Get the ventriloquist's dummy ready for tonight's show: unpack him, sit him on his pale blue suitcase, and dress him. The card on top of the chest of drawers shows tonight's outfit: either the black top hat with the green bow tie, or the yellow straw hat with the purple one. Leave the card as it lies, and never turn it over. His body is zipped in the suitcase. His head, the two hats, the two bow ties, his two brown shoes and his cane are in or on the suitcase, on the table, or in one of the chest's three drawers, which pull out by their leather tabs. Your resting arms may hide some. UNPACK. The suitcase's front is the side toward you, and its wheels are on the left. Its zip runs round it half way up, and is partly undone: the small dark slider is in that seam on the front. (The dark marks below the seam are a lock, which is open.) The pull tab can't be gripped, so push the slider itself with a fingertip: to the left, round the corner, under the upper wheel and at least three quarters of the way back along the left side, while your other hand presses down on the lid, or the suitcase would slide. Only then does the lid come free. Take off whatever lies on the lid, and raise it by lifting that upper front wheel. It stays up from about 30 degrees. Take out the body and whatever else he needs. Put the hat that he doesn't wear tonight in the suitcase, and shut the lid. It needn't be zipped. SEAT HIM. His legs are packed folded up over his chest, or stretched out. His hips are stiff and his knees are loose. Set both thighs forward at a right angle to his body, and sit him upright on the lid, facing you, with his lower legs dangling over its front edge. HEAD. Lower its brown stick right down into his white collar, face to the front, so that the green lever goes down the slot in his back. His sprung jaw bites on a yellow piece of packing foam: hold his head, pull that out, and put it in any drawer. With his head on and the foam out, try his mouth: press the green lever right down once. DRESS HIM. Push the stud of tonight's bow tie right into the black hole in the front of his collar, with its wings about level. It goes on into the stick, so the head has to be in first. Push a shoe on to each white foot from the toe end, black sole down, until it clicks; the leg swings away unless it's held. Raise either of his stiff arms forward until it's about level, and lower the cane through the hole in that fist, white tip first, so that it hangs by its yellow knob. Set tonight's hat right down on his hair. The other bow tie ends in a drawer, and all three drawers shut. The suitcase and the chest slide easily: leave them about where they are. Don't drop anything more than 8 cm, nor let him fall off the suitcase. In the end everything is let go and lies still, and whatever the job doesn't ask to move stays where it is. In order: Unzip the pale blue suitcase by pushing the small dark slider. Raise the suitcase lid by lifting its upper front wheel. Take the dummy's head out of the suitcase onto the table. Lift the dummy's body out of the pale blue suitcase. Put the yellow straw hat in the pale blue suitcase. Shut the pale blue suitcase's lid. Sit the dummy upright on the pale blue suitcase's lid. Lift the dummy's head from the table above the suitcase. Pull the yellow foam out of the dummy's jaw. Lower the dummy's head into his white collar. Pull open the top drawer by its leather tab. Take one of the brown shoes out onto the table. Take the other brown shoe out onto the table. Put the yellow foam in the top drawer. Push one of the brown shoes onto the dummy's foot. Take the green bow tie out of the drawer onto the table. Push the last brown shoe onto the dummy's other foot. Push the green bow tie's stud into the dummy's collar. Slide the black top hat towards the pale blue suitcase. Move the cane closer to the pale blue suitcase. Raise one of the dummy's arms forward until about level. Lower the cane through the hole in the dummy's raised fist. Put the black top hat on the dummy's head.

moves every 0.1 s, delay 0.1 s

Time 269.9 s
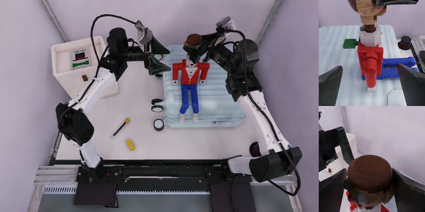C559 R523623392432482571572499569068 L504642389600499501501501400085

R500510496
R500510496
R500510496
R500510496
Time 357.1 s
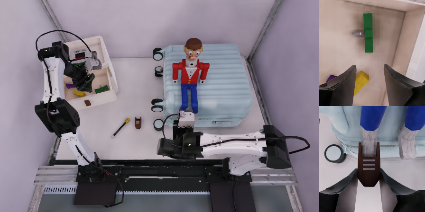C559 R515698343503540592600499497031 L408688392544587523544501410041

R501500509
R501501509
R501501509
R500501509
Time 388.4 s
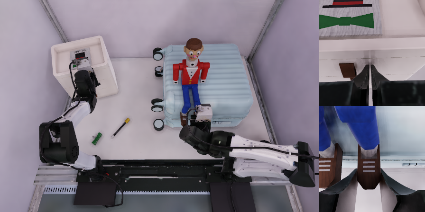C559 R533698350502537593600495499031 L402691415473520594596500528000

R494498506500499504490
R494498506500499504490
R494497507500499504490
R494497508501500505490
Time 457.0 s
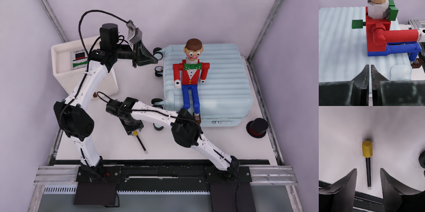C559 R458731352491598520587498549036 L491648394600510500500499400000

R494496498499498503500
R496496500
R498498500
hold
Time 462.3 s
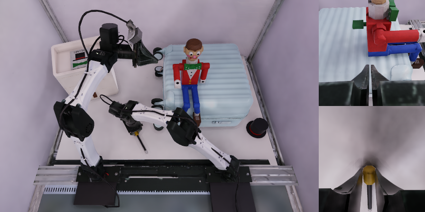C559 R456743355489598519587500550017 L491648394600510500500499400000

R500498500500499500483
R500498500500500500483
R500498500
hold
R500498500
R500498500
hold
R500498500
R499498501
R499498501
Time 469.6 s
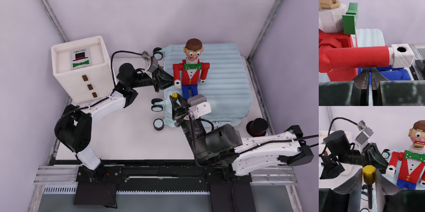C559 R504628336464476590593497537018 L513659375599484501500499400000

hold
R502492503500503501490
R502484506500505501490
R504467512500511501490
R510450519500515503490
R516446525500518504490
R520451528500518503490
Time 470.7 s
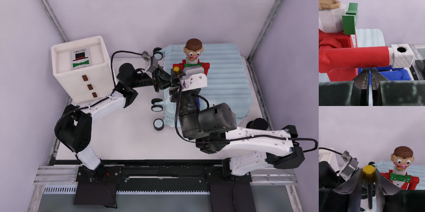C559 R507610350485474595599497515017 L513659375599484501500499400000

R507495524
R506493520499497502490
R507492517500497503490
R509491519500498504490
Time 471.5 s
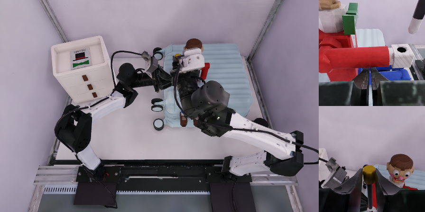C559 R507611363482475595598494517018 L513659375599484501500499400000

R509500506500501504490
R508503503500501504490
R508506502500501503490
R510505501500501504490
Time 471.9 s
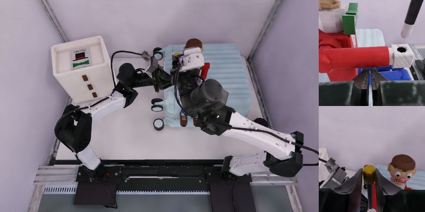C559 R507614364481476595598493518018 L513659375599484501500499400000

R512498501501502506490
R514492500501502507490
R515489500501502508490
R515490500501502507490
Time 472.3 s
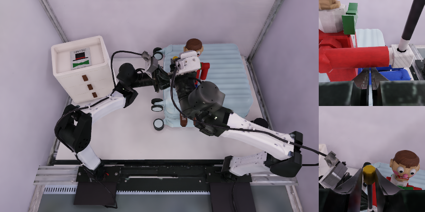C559 R506616364480476595598492519018 L513659375599484500500499400000

R515490500501502507490
R515490500501503507490
R513491500501502506490
R508494500501502504490
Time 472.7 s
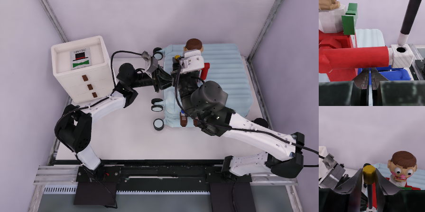C559 R509614364481474595598496518018 L513659375599483500500499400000

R504498501
hold
R500503501
R499503501
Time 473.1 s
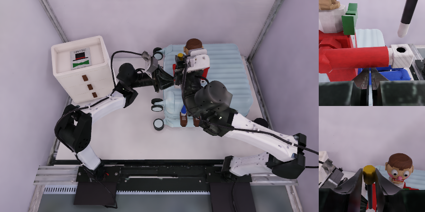C559 R510613364483473595598499517018 L513659375599483500500499400000

R499503501
R498503501
R498503501
R498503501
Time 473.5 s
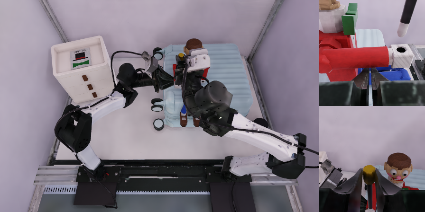C559 R510613364484473595599499517018 L513659375599483500500499400000

R497503501
R497503501
R498502500
hold
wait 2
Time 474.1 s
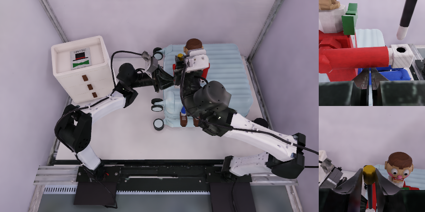C559 R510613364484474595599499517018 L513659375599483500500499400000

hold
R500503498500500500509
R500506496
R500509497
R502508497
R503505496
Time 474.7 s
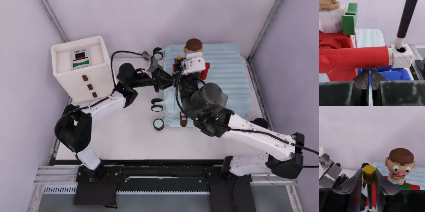C559 R509617365484475595599496516018 L513659375599483500500499400000

R504506496
R503508497
R501511498
R500511499
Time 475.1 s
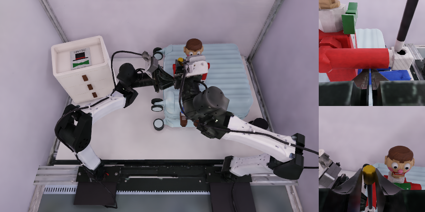C559 R511618364485472595599500516018 L513659375599484500500499400000

R498513499
R497516500498499497500 L499498500
R496517500498499496500 L499498500
R496516501497499495500 L499497500
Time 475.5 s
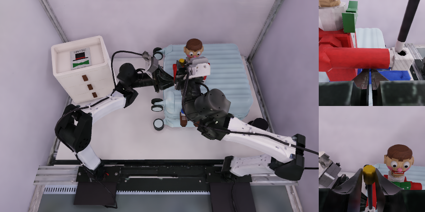C559 R511619364486471595599503516018 L513660375599484500500498400000

R495515501497499495500 L499496499
R495514501497499495500 L499496499
R495514501497499495500 L499496499
R495514501497499495500 L499496499
R495514501497499494500 L499496499
R495514501497500495500 L499496499
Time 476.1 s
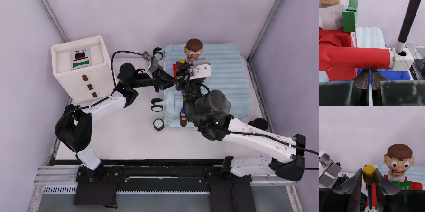C559 R511619364485470594599503516018 L513660375599484500500498400000

R495513502497500495500 L499496500
R495512502497500495500 L499496500
R496511502497500496500 L499495500
R496510502497500496500 L499495500
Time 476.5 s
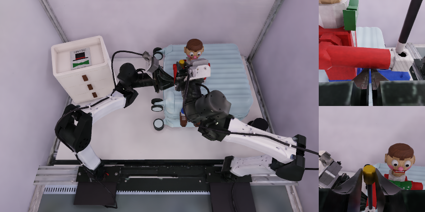C559 R511620363484471594599502517018 L513660375599485500500497400000

R497510502497501497500 L499495500
R497509502498501497500 L499495500
R497508502498501497500 L499495500
R497505502498501497500 L499495500
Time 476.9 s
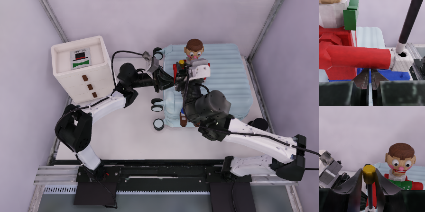C559 R511620363484471594599501517018 L513660375599485500500497400000

R497501502498501497500 L499496500
R497497502498501497500 L499496500
R497496501498501497500 L499496500
R498494501 L499496500
R499492500 L500497500
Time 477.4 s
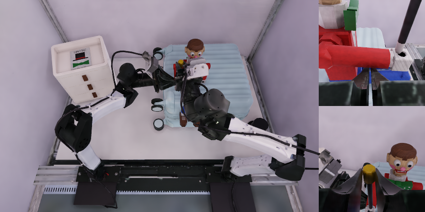C559 R510620364483473595598498517018 L513660375599484500500498400000

R499490499 L500498500
R500488498 L500497499
R500485497 L500497500
R500485497
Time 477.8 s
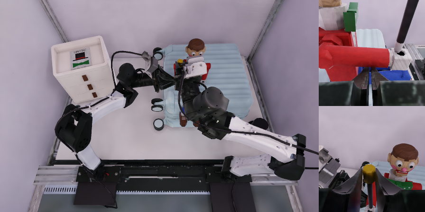C559 R510620364483475595599496516018 L513659375599483500500500400000

R501486497
R502486497501500504500
R502486496502500504500
R502486496502500504500
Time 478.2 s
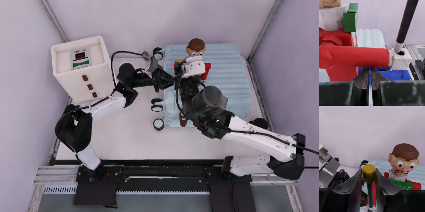C559 R510620364483476596599495516018 L513659375599483500500500400000

R502486497502500504500
R502486497502499505500
R503486498502499505500
R503487497502499505500
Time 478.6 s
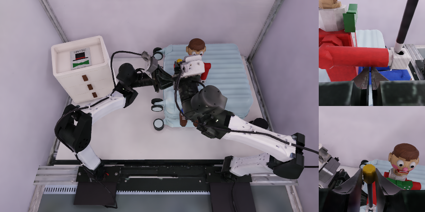C559 R510619364484477596599495516018 L513658374598483500500501400000

R503489498502499504500 L501503501
R502492498502499503500 L501506502
R502494499502499503500 L501509502497500502500
R502494499502499503500 L501509502497500502500
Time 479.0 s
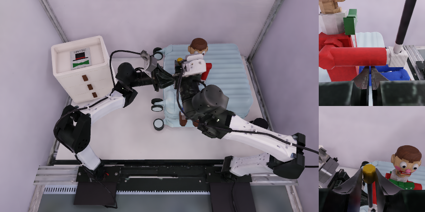C559 R510618363484476596599496516018 L513656374598482500500502400000

R502495499502499503500 L501509502497500502500
R502496499 L501509502497500501500
R501497499 L501508502497500501500
L501507502
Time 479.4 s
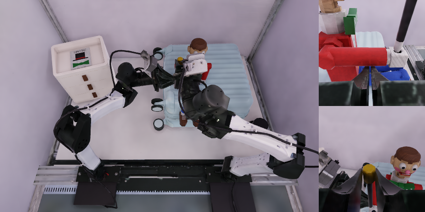C559 R510616363484474595599498516018 L513656374598482500500501400000

L501507501
L501507501
L501507501
R500503501 L501507501
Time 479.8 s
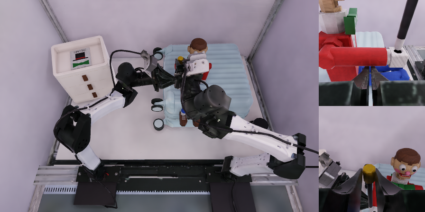C559 R510615363484473595599500517018 L513656374598482500500500400000

R499504501 L501507501
R499504501 L501507501
R499504501 L501506501
R500502501 L500505501
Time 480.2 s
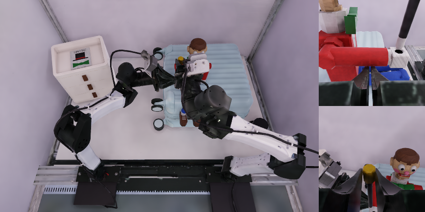C559 R510616363483473595599499517018 L513657375598482500500499400000

L500504500
L500503499
L500502499
L500502499
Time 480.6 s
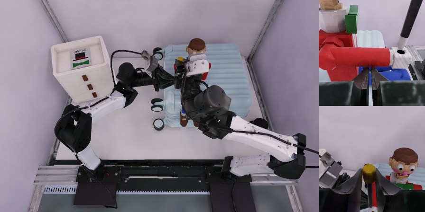C559 R510616363483473595599499517018 L513658375599483500500499400000

hold
hold
hold
hold
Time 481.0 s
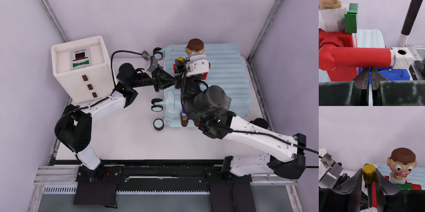C559 R510616363483473595599499517018 L513658375599483500500498400000

hold
R500501500
R500502499
R501502498
R502503497
R504504497
R504504496
R503504496
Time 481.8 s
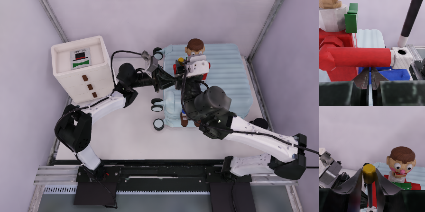C559 R511617363483474595599498517018 L513658375599483500500498400000

R502504497
R501503498
R501501498
R501499498
